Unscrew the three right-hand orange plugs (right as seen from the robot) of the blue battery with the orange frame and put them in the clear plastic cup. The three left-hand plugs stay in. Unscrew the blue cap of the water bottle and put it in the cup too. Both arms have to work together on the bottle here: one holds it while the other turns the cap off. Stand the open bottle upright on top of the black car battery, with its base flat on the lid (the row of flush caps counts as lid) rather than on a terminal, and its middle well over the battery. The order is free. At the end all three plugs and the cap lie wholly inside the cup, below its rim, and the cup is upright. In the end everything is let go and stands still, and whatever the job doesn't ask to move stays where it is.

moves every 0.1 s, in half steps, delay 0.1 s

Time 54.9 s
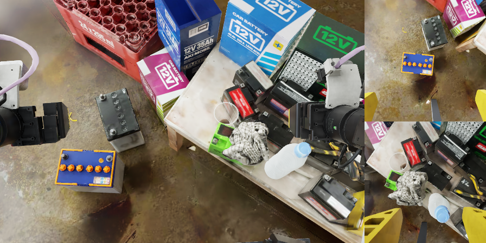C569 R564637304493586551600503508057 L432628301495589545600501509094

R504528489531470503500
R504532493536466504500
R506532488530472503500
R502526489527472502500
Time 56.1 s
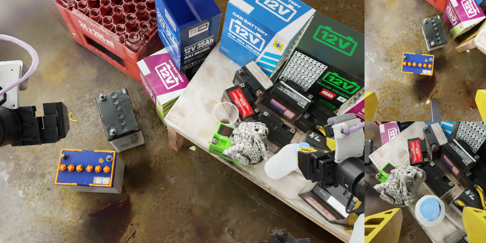C569 R570653296477571567595502530057 L432628301495589545600501509094

R490504494514488505500
R490506492512488506500
R490506494510490506500
R489500496509490504500
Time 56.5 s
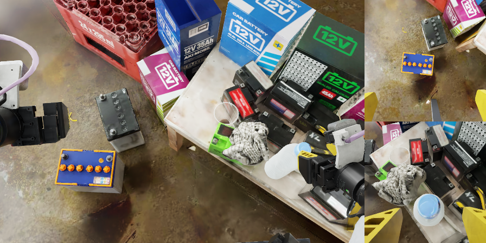C569 R570655295475568569594501533057 L432628301495589545600501509094

R487496497508492506500
R487496499506494507500
R487496499504496507500
R487498499502496508500
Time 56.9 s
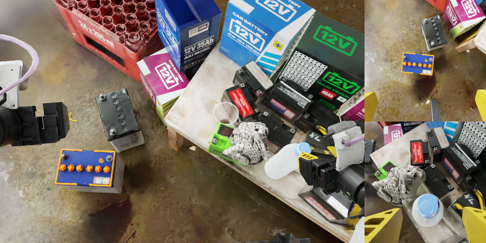C569 R570654295474567570594500535057 L432628301495589545600501509094

R487498499502496508500
R487498499502496508500
R487498499502498508500
R487496497502498508500
R487498497501498506500
R489498496501498506500
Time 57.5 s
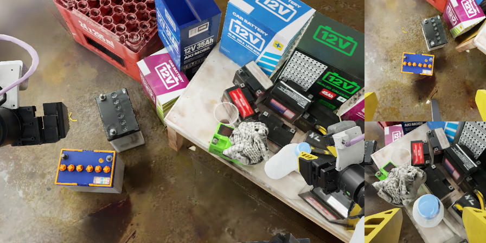C569 R570654296474566570594500535057 L432628301495589545600501509094

R489498496501498506500
R489498496501498506500
R489498496501498506500
R489498496501498506500
R489500496
R493500497
R495500497
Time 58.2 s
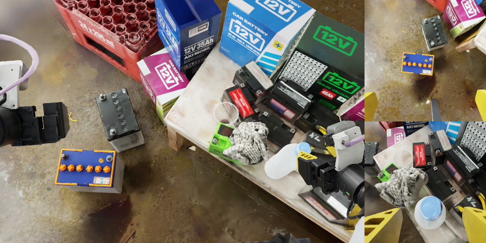C569 R569654296472565570593501536057 L432628301495589545600501509094

hold
hold
R497516507500500500493
R495530514500500500493
R497528515
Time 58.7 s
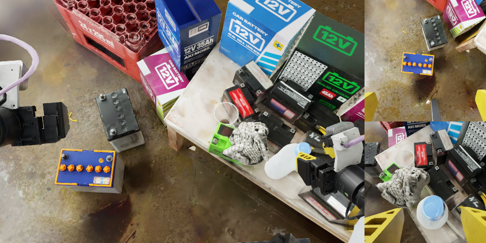C569 R568657295471565570593503536051 L432628301495589545600501509094

R503524520
R507520521
R506524519
R508522517
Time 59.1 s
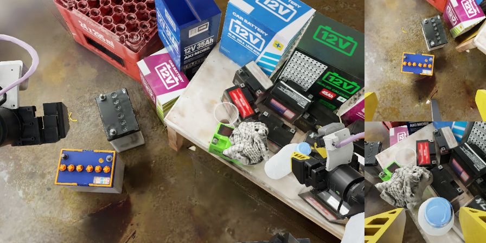C569 R567661297469564570593504538051 L432628301495589545600501509094

R509518514499504496500
R509518514499504496500
R509514510499504496500
R509516510497504497500
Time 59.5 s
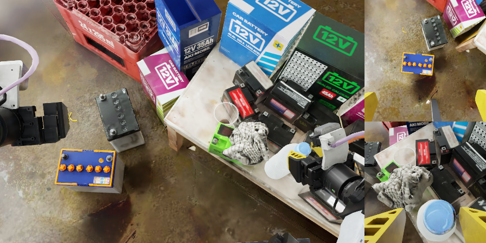C569 R567663298469564570593504538051 L432628301495589545600501509094

R510518508497504495500
R508516508497504495500
R510514506497504497493
R510508506497504497493
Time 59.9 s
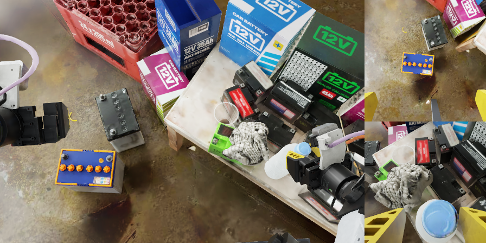C569 R566665299469564570593503537048 L432628301495589545600501509094

R510504506497504497486
R510504506497504497486
R507504504497504497486
R505506503496504499486
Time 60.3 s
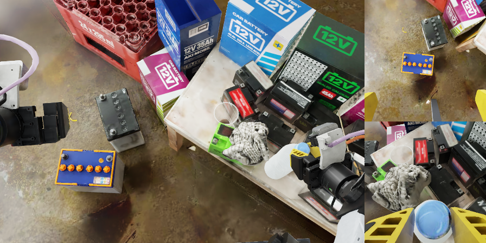C569 R567665299470564571593502537031 L432628301495589545600501509094

R505506503496504499486
R505506503496504499486
R505506503496502499493
R505506503498502499493
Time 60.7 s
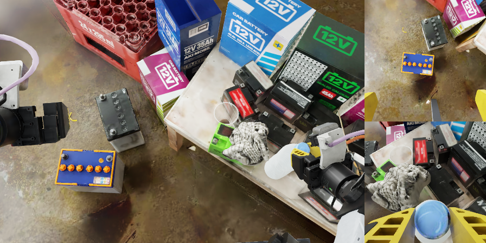C569 R567665299470564571593502537030 L432628301495589545600501509094

R503506503498502499493
R502506501
R502506501
R502506501
R502506501
R502506501
R502506501
R502506501
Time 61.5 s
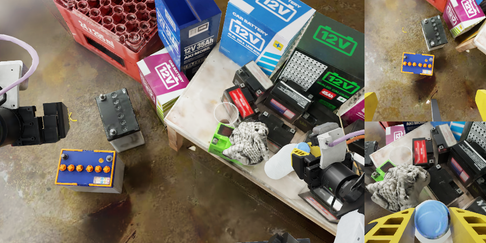C569 R567665299471564571593502536030 L432628301495589545600501509094

R502506501
R502506500
R502504500
R502504500
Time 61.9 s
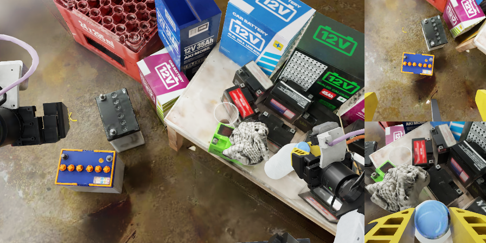C569 R567665300471564571593502536030 L432628301495589545600501509094

R502506500
R502504500
R502506500
R502506500
R502506500
R502506500
R501506498
R501506498
R501506498
R501506498
R501504498
R501506498
R501504498
R504484501500500498490 L498522511507506496500
R505464503501500498490 L497542521513514495500
R507446504505500497490 L496560534522520491500
R506430507509500496490 L495556548533526490500
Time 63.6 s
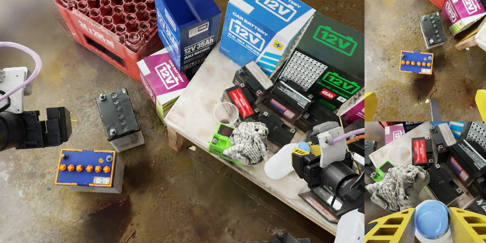C569 R568665299471566570594504535030 L431637301499590543600498506094

R507422511513498495490 L496538554537528491500
R508398517517502494490 L498534562541530492500
R509374522523504495490 L499534566545534491500
R510368524527504492490 L502532559543532492500
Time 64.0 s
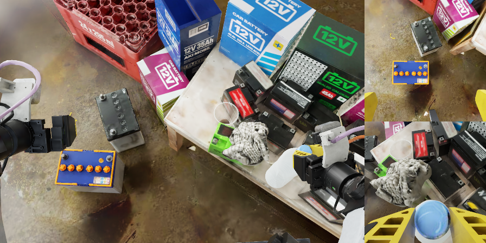C569 R568662297473570566595506532030 L430650306510585552600491496094

R508360525527506494490 L500532560543532492500
R505358519526508496490 L501532566545534491500
R500364516524506496490 L500532560541530492500
R498358517526506496490 L500540560539532491500
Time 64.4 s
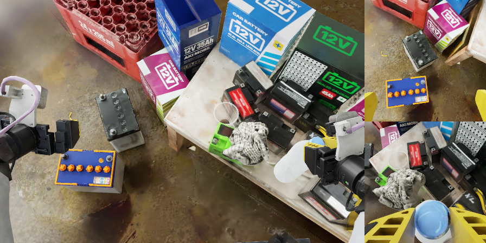C569 R570649298478569569596504527030 L429660312521576562598487483094

R496356517524508496490 L500538560541532490500
R496358517524508496490 L497536558541530490500
R494352518524508496490 L498540554541530490500
R493352516526510496490 L498538554543532492500
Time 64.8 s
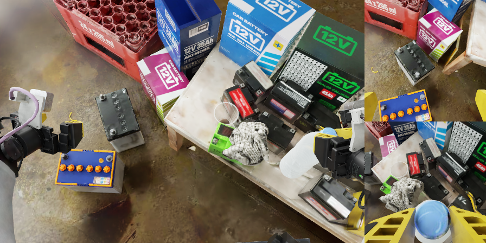C569 R570636299482569570598503522030 L428671318532567567594483471094

R493352514523510495490 L498536554541532492500
R477356518525510494490 L498538552543532492500
R462360523526512496490 L499538549543532492500
R456368525526512496490 L500538545541530490500
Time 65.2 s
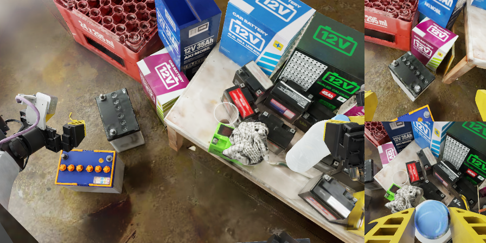C569 R567623301486569571598502518030 L427682324544556571589483458094

R445388529527514500490 L500538543541530490500
R440406534529518499490 L500538543543532490500
R440420541531520501490 L498534544543530490500
R443418544537524502490 L496530544545530491500
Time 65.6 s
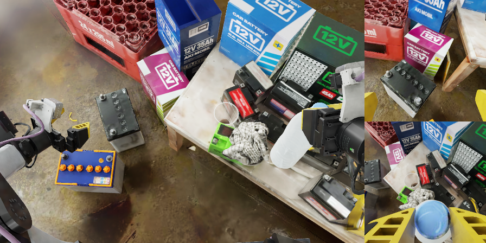C569 R554619303485573566598503519030 L427695329556544570582482446094

R449414553542528503490 L495526542547530491500
R450414559544528504490 L497526538545530491500
R449414563543528508490 L499532533539526491500
R444418569542528511490 L502536526531522493500
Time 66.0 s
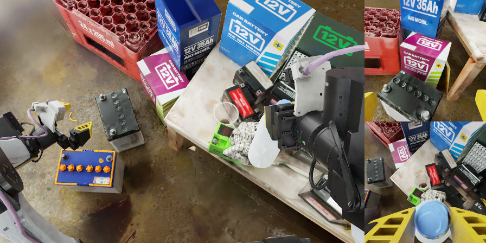C569 R541620306489574566599499517030 L426704335565531569575488435094

R446418568542528513490 L505538523527518494500
R442416567544528514490 L509542521525518492500
R440412567547528518490 L511548520523518493500
R442410567548526520490 L512548518521518493500
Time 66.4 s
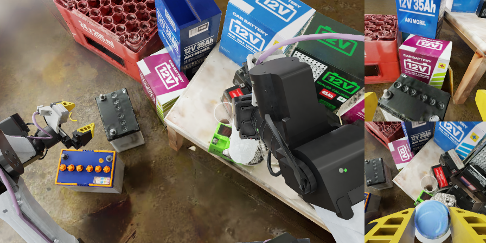C569 R528625310495576565599495513030 L425714338569525568572491431094

R440414569546524522490 L516546515521518493500
R439416572546524522490 L519546512521518491500
R438416570546522522490 L519544512521516491500
R436422570545518524490 L520540508517516492500
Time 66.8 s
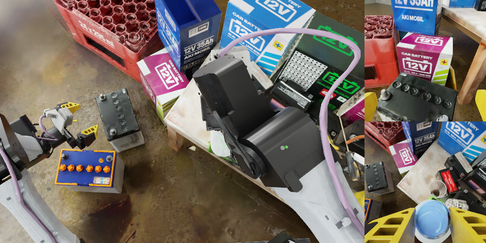C569 R517630315499575566599493510030 L426724340572520566568495427094

R436426570545518524490 L520532506514514491500
R440428569543516525490 L516524507514514491500
R436436570542516523490 L515520503512512491500
R436442570540514523490 L515516501510512491500
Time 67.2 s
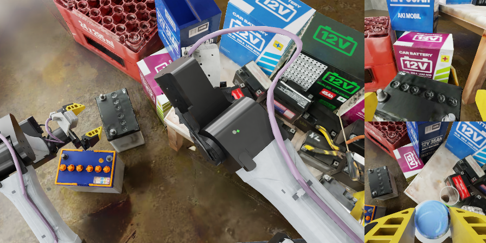C569 R507635320499574567599494508030 L427730342575516564566499424094

R438444568540514523490 L516512498508510490500
R436446568540514523490 L514504499506510490500
R434450571538514522490 L513502495504508491500
R434452571538514522490 L513498495502508491500
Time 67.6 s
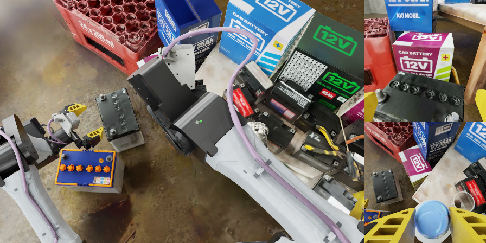C569 R497642325499573568600494508030 L428732343575514564565500424094

R432454571536514522490 L513498495502508491500
R430446572538514524490 L513498493502508491500
R430436572539514526490 L513498493502508491500
R426430577541512525490 L513498493502508491500
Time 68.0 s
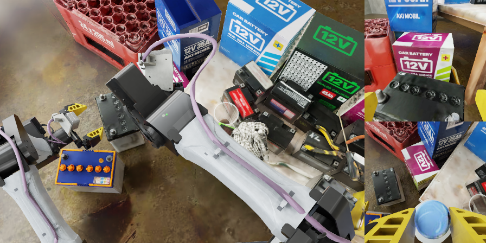C569 R488654329501574567599492508030 L428731343576514564565500424094

R422428580541512527490 L513500493502508491500
R424428577541512525490 L513500493502508491500
R424432577539514526490 L511502493501506494500
R423434575538514524490 L511502493501506494500
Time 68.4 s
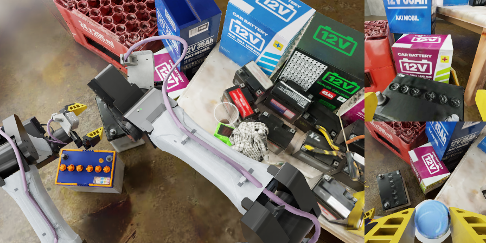C569 R477661335500573568599493508030 L428731343576513563564500423094

R425432575536514524490 L511504493499506494500
R425434575536512524490 L511502493501506494500
R423434575536512524490 L511504493501506494500
R425432575536512524490 L511502493501504494500
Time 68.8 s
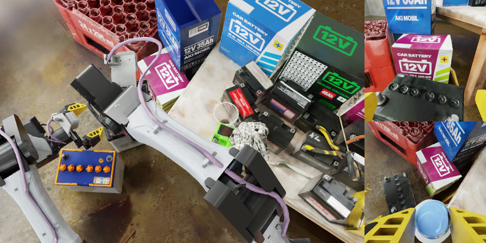C569 R467669340500573568600493507030 L428731343577513563563500423094

R423436575536512524490 L511504493499504494500
R425438575536512524490 L511504493499504494500
R430434572536514522490 L511504493499504494500
R432440569536514522490 L511504493499504494500
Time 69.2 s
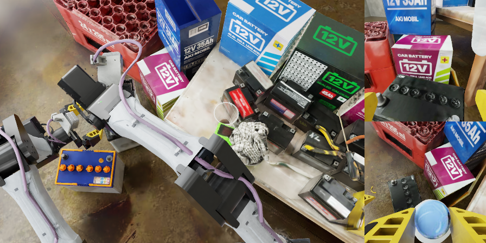C569 R457678345499573569600494507030 L428731343577513563563500423094

R436444568534514523490 L511504493499504494500
R454432558534512521490 L510506491499504494500
R461434554534512521490 L510506491499504494500
R467430553533512519490 L508504492499504496500
